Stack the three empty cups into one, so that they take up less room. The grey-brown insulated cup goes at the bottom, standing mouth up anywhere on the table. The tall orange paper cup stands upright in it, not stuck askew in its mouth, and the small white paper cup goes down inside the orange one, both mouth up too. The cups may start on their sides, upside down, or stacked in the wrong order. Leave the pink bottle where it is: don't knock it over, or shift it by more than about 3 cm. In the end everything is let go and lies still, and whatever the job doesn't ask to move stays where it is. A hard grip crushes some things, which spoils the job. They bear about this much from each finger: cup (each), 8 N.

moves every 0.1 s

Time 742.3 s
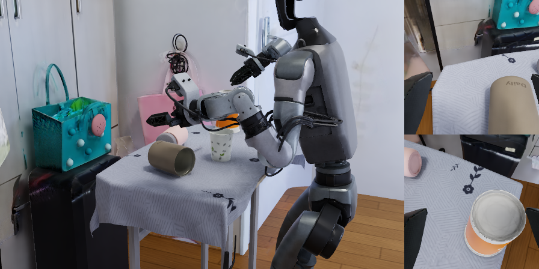C516 R523568643420560499501503600082e584562619 L474570532425529560562498579082e541582500

R505507501500501503500 L512506507501507501500
R511513503501502507500 L525513514502514501500
R509508503502502507500 L520508512502512502500
R509504505504502508500 L521505515502513503500
R510507505504503509500e516513484 L526508518502516503500
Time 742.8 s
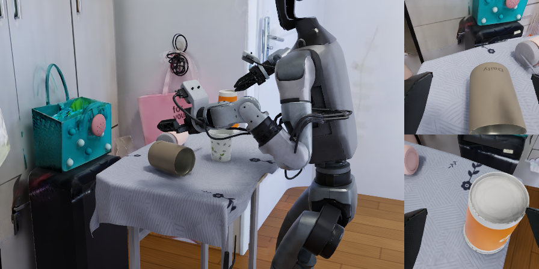C516 R526573643416555501503504600082e587568614 L481574535434528569572497570082e548582498

R509507504503502507500e516509487 L521508514502513502500
R508505503503501508500 L521507515502513503500
R509508503503502509500 L526510517502515503500
R508507503502502507500 L522509512502512502500e518494493
R509507504503502507500 L522509514502513503500e515494493
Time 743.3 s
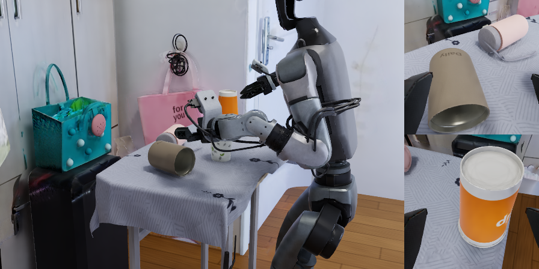C516 R532579644411545506508503600082e593574606 L493580542451525583585496552082e559581496

R511510504503502508500 L527511517502516503500
R509509502502501506500 L522508514502513502500
R509508503503501507500 L523509514502513502500
R511511503503502508500 L528512515502515502500
R509509502502502507500 L522511512502512501500
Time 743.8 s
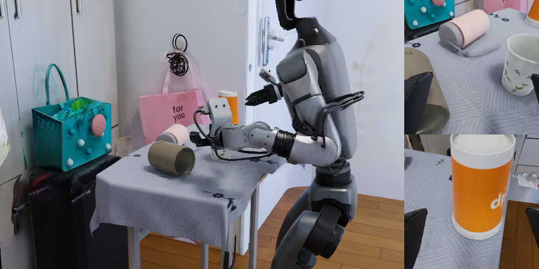C516 R536585646407535510512503599082e594577599 L504585548469521593595497532082e564579495

R503506503503501506500 L522510512502512502500
R498506502502501505500 L523510512502513501500
R497508502501501504500 L524511512501513501500
R495505501501500504500 L516508514501509501500
R495503501501500503500 L510506514501505501500
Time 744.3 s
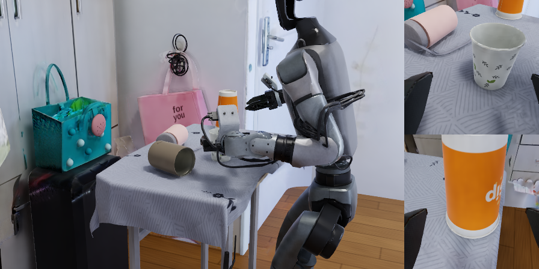C516 R536588647405530512514502599082e594578596 L512589553483519597598498517082e565579496

R495503500 L506504514501503500500
R495502500 L504503512500503500500
R495502499501499502500 L504503510
R496502499 L503503508500502500500
R496501499 L503503508
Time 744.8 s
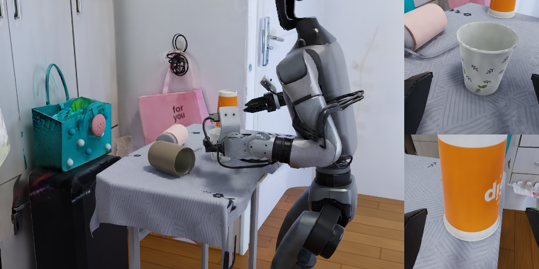C516 R535590648405528513514502599082e592579596 L514591558488519597599498512082e564580497

R496501499 L503502509
R496501499 L503501507501501500500
R496500499 L501500505
R497499498 L501499502
R497498498
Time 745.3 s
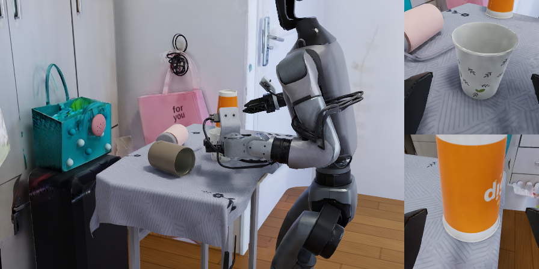C516 R535590648405528513514502599082e592579596 L515591560489519598599498511082e564581498

R498498498
R498498498
R498499499
hold
hold
hold
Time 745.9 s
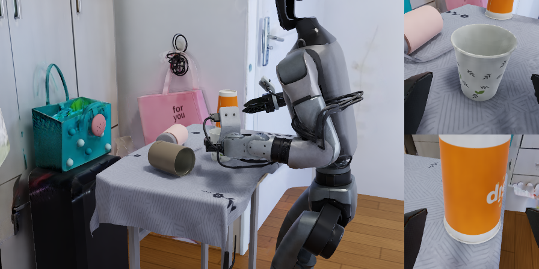C516 R534590647405527513513501599082e591579596 L515591560489518598599498511082e564581499

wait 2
R487503502500501501500 L500502513
R477505503 L500504524
R474508503 L500506527
R479509502 L501508522
R483508502 L500507518
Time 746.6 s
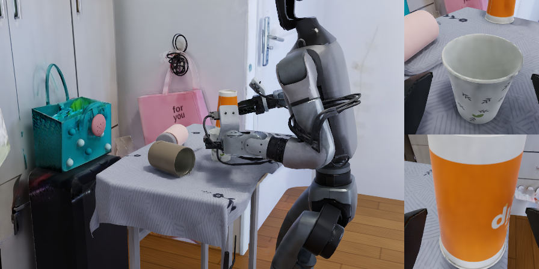C516 R525592649404526513514501599082e586579598 L515592568489518598599499511082e562583503

R485507502 L500507515
R488505502 L500506512
R492504501 L500505508
R494503500 L500504507
R493502500 L500503507
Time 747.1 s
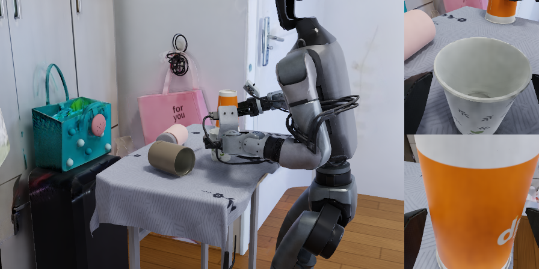C516 R521594649405527514515502599082e583579599 L515593573489518598599498511082e560584505

R491501501 L500503508
R490502501 L499504509
R492502501 L499504508
R495501500 L500503505
R498500500 L501502503
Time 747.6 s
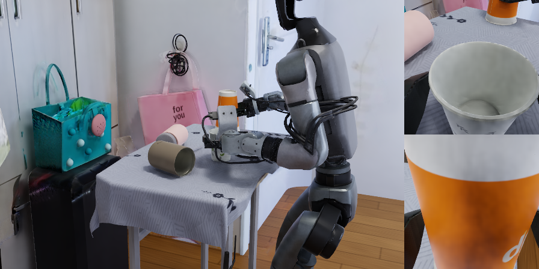C516 R518594650405527514515502599082e581578600 L514594575489518598599498511082e559584507

L501502502
R498499500
R498499500
hold
hold
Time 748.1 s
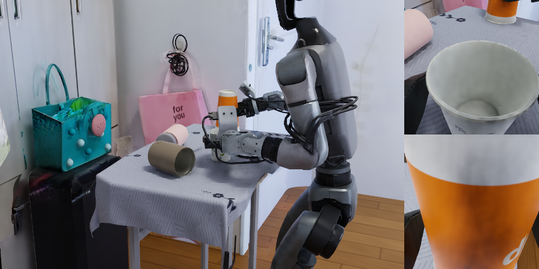C516 R518594650405527513514501599082e581578600 L514594576490519598599498511082e559584507

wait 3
R500500500501500500495 L500500500500500500495
R500500499500500500495 L500500500500500500495
R500500499500500500495 L500500500500500500495
R500501500500500500495 L500500500500500501495
R500501500500500500495 L500500500500500500495
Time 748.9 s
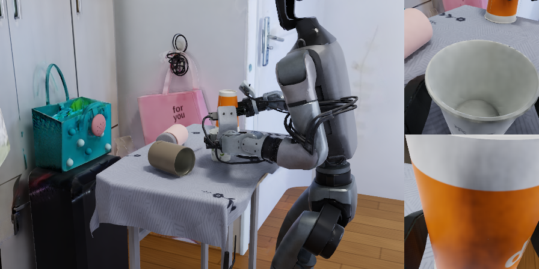C516 R518594650405527513514501599074e581578600 L514594576490519598599498511074e559584507

R501501500500500500495 L500499500500500500495
R500501500500500500495 L500499500500500500495
R500500500 L500499500500500501495
L500499500500500501495
L500499500500500500495
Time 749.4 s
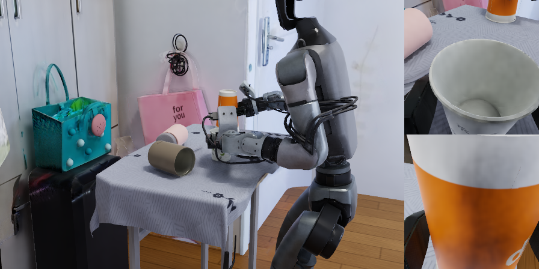C516 R518594650404526513514500599072e581578600 L514594576490519598599498511066e559584507

L500499500500500500495
L500500500500500500495
L500501500500500500495
L500501500
hold
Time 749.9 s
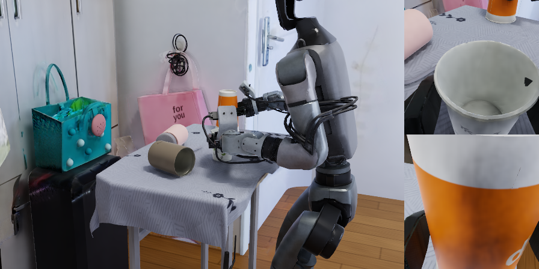C516 R518594650404526513514500599071e581578600 L514594576490519598599498511060e559584507

hold
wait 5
R500478499 L498477500500501499500
R500456499501499500500 L497455500500501498500
R498459491508496503500 L487452499503503491500
R497477484513492506500 L479464497504504483500
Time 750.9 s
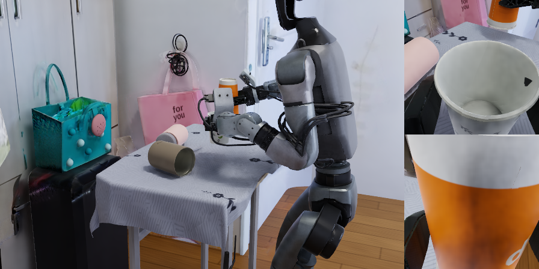C516 R518584649404525513513496599071e582578601 L511581577492516598599494509060e552585510

R495490479517490508500 L473476496504505477500
R494492479519489508500 L472480495504505475500
R494495478519489508500 L471483495504505474500
R495496478520489508500 L471482495505505475500
R495497478520489508500 L470481496505505475500
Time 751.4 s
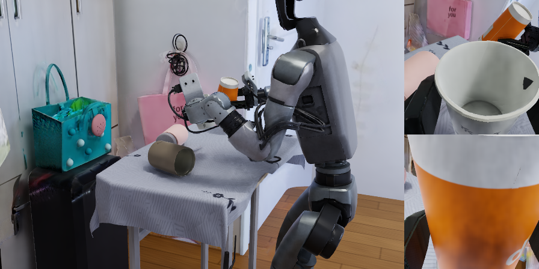C516 R515582640401511503499470595071e584580597 L497570577504510599593462500060e531582517

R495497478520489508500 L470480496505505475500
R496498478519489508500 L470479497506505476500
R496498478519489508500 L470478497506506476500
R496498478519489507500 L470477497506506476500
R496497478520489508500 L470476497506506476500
